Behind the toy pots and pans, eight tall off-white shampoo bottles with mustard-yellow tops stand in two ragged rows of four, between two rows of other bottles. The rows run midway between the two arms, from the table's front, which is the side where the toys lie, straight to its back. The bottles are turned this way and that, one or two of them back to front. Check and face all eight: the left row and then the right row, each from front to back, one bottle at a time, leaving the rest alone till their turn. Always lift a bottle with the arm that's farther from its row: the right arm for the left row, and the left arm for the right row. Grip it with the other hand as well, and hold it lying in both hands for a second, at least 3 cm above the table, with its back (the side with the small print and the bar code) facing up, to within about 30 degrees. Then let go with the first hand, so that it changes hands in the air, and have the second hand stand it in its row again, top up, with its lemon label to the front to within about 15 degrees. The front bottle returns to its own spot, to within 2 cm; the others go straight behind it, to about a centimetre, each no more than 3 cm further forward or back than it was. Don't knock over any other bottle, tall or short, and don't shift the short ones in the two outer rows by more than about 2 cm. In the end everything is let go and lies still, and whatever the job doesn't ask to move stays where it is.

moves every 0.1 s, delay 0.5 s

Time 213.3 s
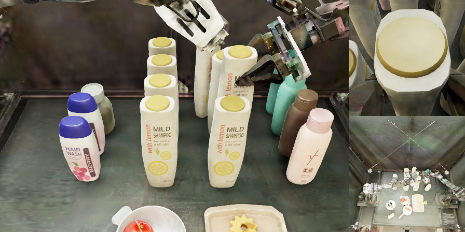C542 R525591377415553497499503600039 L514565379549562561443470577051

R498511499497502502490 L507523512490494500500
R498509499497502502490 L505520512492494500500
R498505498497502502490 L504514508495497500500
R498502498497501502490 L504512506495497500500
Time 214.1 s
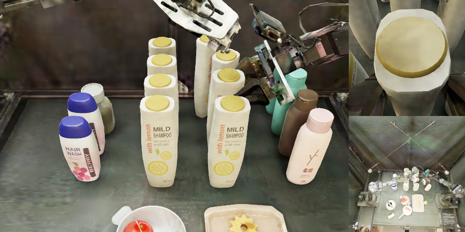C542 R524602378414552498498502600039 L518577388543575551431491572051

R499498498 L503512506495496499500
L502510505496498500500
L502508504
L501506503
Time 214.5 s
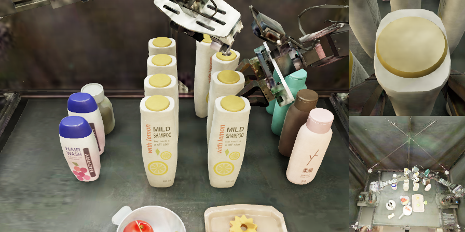C542 R523602378414551498499502600039 L518579389542578547428497569051

L501505502
L502505502
L501505502
L501504502
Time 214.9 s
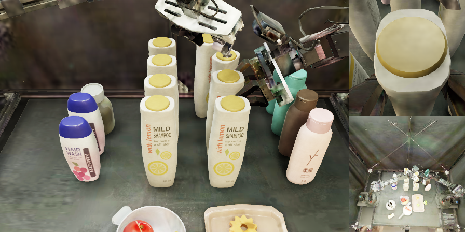C542 R523602378414550497499504600039 L519581390541579545425501567051

L501502501
L500502502
hold
hold
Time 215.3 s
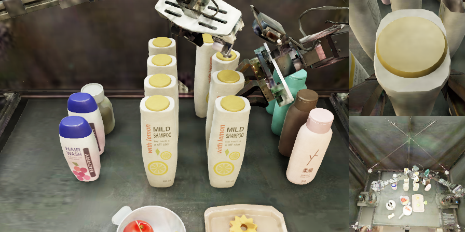C542 R523602378414550497499504600039 L519582390541580544425501566051

hold
hold
hold
R500503500
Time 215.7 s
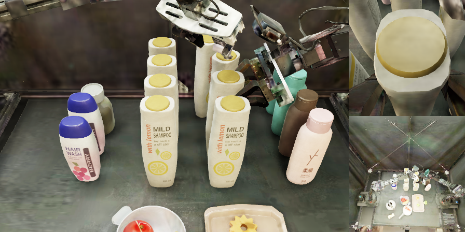C542 R523602378414550497499504600039 L519582390541580545426501567051

R500506500
R500506500
R500505501
R500505501
R500505501
R500504501499501499514
R500504501499501499510
R503501500500500499508
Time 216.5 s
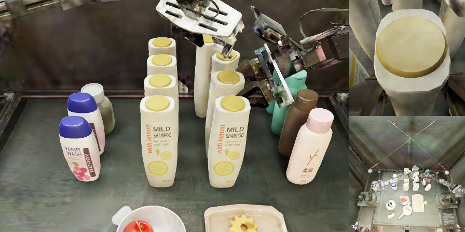C542 R523602377413549497499503600039 L519582390541580545426501567051

R506500500
R508497501
R509495501
R511494503
R511495503
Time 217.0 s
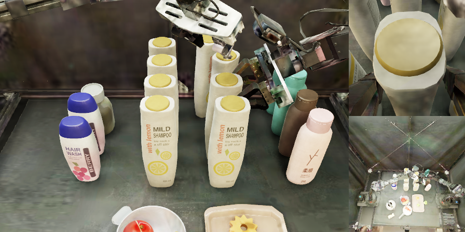C542 R523602378413549498499504600048 L519583390541580545426501567051

R510495503
R508497503
R506498503
R505500502
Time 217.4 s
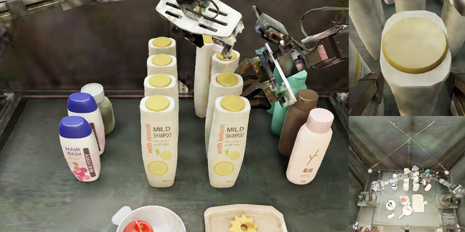C542 R524601377413550496498503600048 L519583390541580545426500567051

R504499502
R504500503
R504500503
R503500502
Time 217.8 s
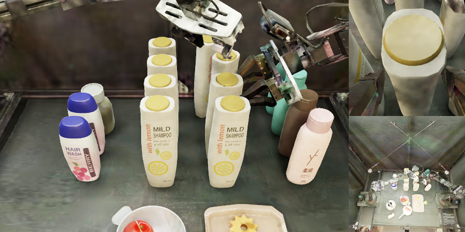C542 R526600377413550496498503600048 L519583390541580545426500567051

R502500501
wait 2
R508492500 L507511507
R515485500 L514522515501499499500
R514486501 L513519515
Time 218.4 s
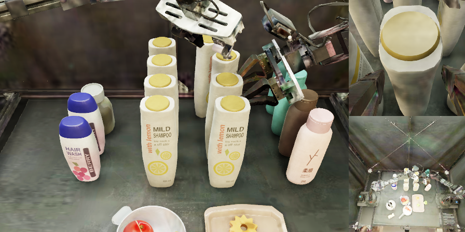C542 R527600377413550497499503600048 L519583390541580545426500567051

R519489502502501498505 L513515517
R524492500503502496505 L516515518501499498500
R525491500506503496500 L515515518
R523491500507503495500 L512513516
R517491498508503495500 L510508511
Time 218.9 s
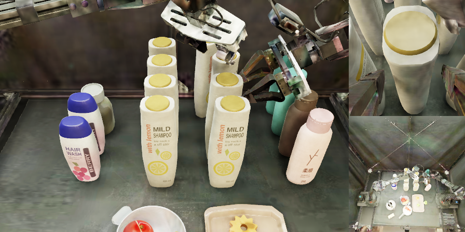C542 R530597378413550497499504600048 L521588393540580545426500567051

R513491498509503494500 L508503509
R509490498510503494500 L506500505
R506490496510502495500 L503497503
R502490494511501495500 L502496502
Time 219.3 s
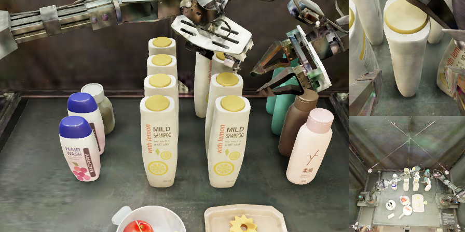C542 R538593378415553502502499600052 L526595398540579546425500566051

R501491493511501495500 L501496502
R498491494511500495500 L501496502
R498491494511500495500 L501496502
R497491495511500495500 L501497502501499499460
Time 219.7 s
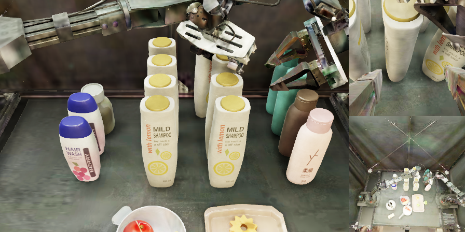C542 R544588377420558514507486599052 L528597400540579546425500566051

R496490495512501495500 L501497501501500499460
R495489496512500496500 L500498501501500499461
R494488496513500497500 L500499500500500500463
R494488497513500497500 L499499500500500500463
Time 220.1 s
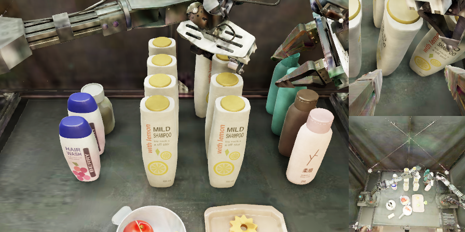C542 R545584375424560523507473596052 L528597401541579546425500566051

R494488497513499497500 L499498500500499500464
R494489497513499497500 L499494500
R493489497513499497500 L499488499
R493490497513499498500 L500477499
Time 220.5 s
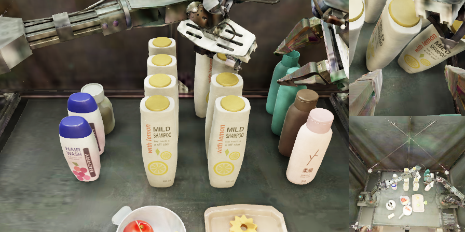C542 R545581373427561532507460591052 L528597401541578546425500566037

R492490496513498498500 L501468499
R493492497511498498500 L499460496501503498490
R494494498510498497500 L497456493502506498490
R494495498509498498500 L495455492502507498490
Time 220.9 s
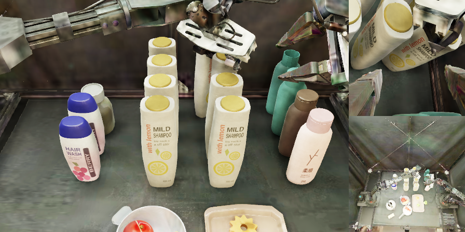C542 R544577372430558541506447584052 L527596401540579546424500565037

R493495498509498498500 L494447491504508497490
R493496497508498498500 L493441490506509496490
R493496497508498498500 L493437489508509495490
R493498498506498499500 L495447490506507495490
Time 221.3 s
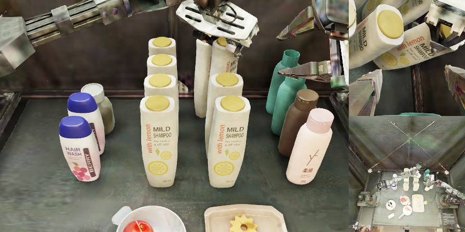C542 R543574371431554548504436577052 L527587400541579546426499567037

R493497498507497499500 L496448485508508495490
R493497498508497499500 L497448480510511496490
R493496497508498499500 L497443477512512495490
R492496496509498498500 L498444473514513496490
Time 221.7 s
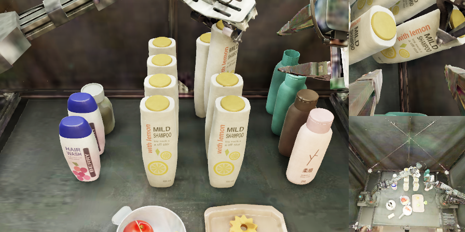C542 R543572371432550553503429571052 L526575399544577545433495574037

R492495496510497498500 L498447471515514497490
R493497496509497498500 L498456475512511497490
R493496496509497498500 L498459472514511498490
R492495496511497498500 L498460470517513499490
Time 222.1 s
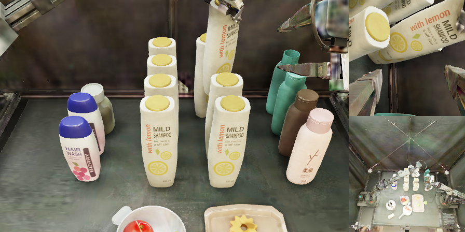C542 R542570370432546556502424565052 L525563396550572547441489580037

R491496495512497498500 L499463468520514499490
R491496495513497498500 L499466467521513499490
R491497495513498497500 L499476470522512500490
R491497495512498497500 L499483474522511501490
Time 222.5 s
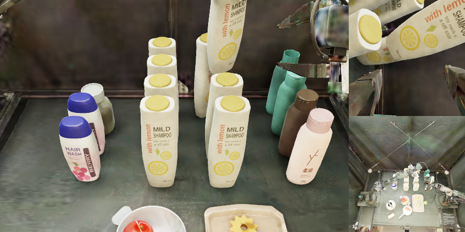C542 R542568370432541560501418557052 L525551389557565550452476585037

R491497495512497497500 L499491478523510501490
R491498496512497498500 L498496481523509501490
R492500496511498498500 L498503482523509501490
R491500495510498498500 L498507483523510501490
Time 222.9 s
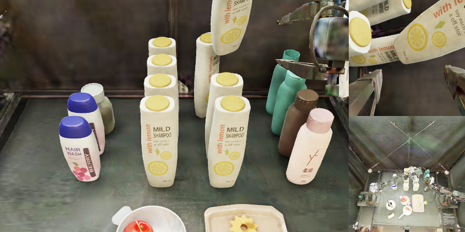C542 R541566369431534564500412547052 L526544380563555555464458584037

R491500495509498497500 L497512485523510501490
R492501496507498497500 L497515485523511502490
R493502496504498498500 L497518487523511502490
R494503497502498498500 L499518488522511502490
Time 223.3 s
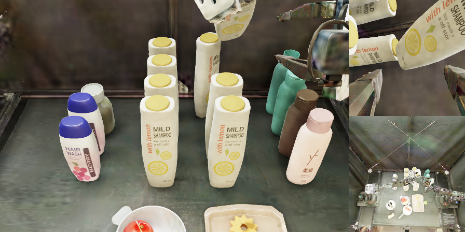C542 R540564368431525568499406533052 L526546374568541561476434571037

R493504497501498498500 L499511491516508502490
R493503497 L500507491514508502490
R493504497 L499504492513507501490
R495502497 L499504494512506501490
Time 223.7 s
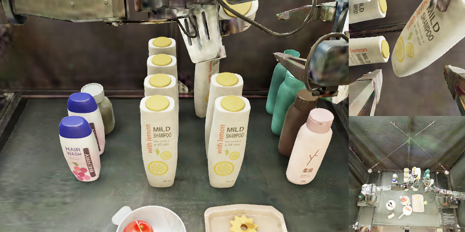C542 R539563368431520570498403526052 L525554371574528561486417555037

R496501497 L499502495510505500490
R498500499 L499498497507503500490
L498498499508503500490
L499499500508503500490
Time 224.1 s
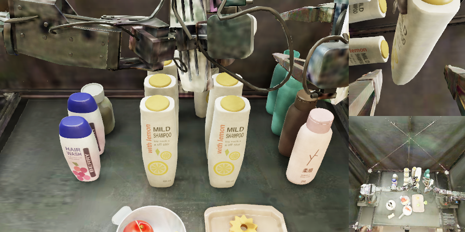C542 R539564368431520570497403525052 L526561368579521558494409541037

L499501500509504500490
L499501500509504500490
L499501501508503500490
L499499501505501500490
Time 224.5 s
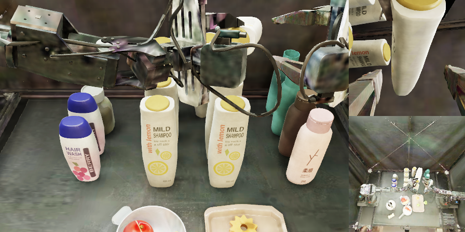C542 R538564367430521569496403525052 L527563367582517555497406533037

L498496502
L498497502
L498498502
L498497502
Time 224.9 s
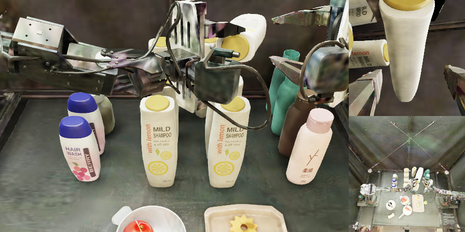C542 R538564367430521569496403525052 L527565366585513551500403526037

L498497502
L499497501
L499498501
hold
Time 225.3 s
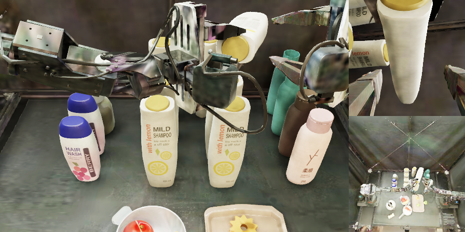C542 R538564367430521569496403525052 L527565366585513551500403524037

L500498500
L500498500
hold
R491502505
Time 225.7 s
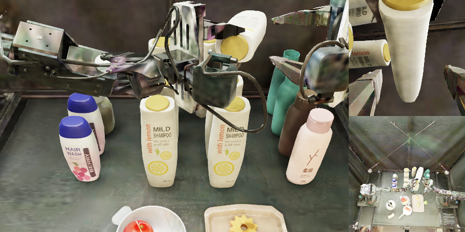C542 R538564367430521569496403525052 L527565367585512552500403523037

R484504510
R487504509
R489503510
R488503509
R488503509
R494501506
R495500506
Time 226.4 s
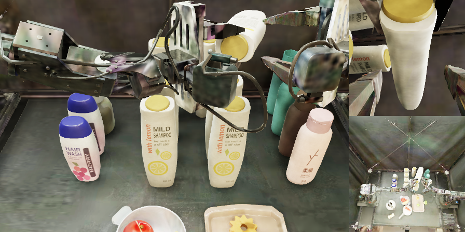C542 R534566369430521568496403525052 L527565367585512552500403523037

R495500506
R495501507
R496500507
R496501506
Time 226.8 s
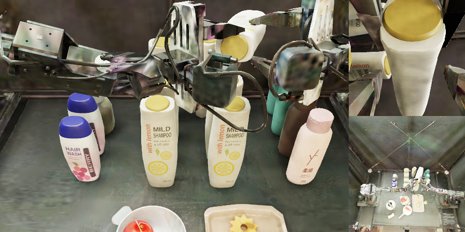C542 R529567371430521568495403525052 L527565367585512552500403523037

R495501506
R497500505
R500499504
R501498503
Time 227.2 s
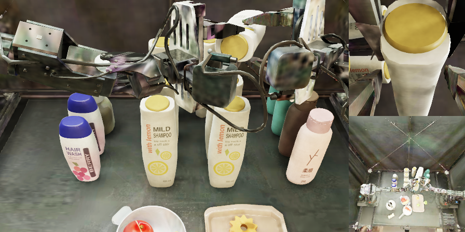C542 R527567372430521568495403525052 L527565367585512552500403523037

R501499502
R502499502
R502500502
R502499502
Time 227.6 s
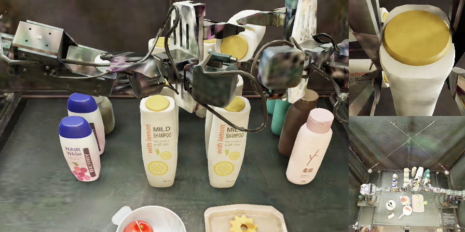C542 R526568373430521568495403525052 L527565367585512552500403523037

R501499501500500500460
R501500500500499500460
R501500500500499500462
R501500500500500500462
R502500500500500500462
hold
